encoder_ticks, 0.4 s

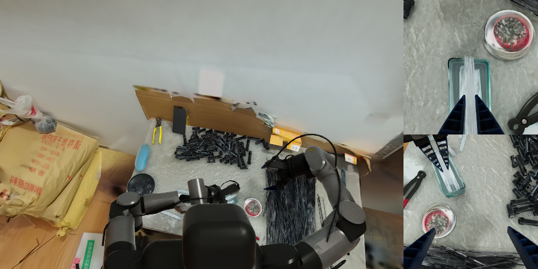R joints -46 -73 46 -65 59 -75 -6, 394 -311 172, 2 59 -81, 100 -4 0, 98. L joints -57 22 -72 -92 -136 -53 -104, 328 -128 70, 19 -49 -85, -93 -37 0, 12. Camera -12 15 1313, 49 -3 -87, -4 -100 2
1526,1216,2571,1303,2723,1193,1983,98,1396,2295,1233,1005,504,1444,863,12

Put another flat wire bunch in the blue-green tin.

1526,1216,2571,1303,2723,1193,1983,98,1412,2288,1223,1032,494,1469,875,0
